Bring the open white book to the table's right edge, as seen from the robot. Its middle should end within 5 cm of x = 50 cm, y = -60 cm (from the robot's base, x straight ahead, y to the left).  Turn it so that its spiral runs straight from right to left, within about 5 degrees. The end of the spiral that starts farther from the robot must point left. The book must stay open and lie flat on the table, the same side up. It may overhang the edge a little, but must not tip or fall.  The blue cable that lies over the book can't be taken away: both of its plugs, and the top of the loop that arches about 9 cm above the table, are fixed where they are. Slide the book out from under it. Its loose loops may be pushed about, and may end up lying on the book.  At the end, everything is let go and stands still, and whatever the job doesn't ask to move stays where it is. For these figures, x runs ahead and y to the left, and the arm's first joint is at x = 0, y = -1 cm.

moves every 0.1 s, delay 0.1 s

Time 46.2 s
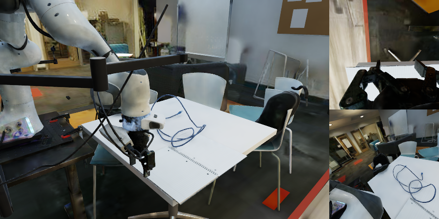C521 R479618405500600500436500577079e395476438

hold
hold
hold
hold
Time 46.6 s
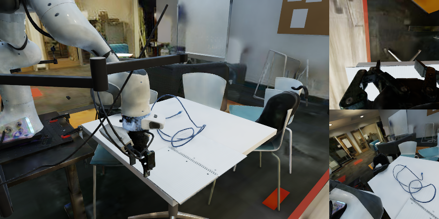C521 R479618405500600500436500576079e395476438

hold
hold
hold
hold
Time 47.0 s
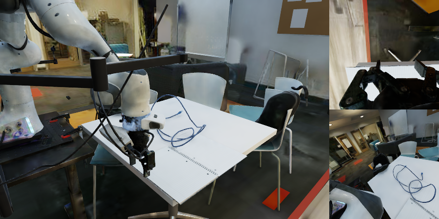C521 R479618405500600500436500576079e395476438

done
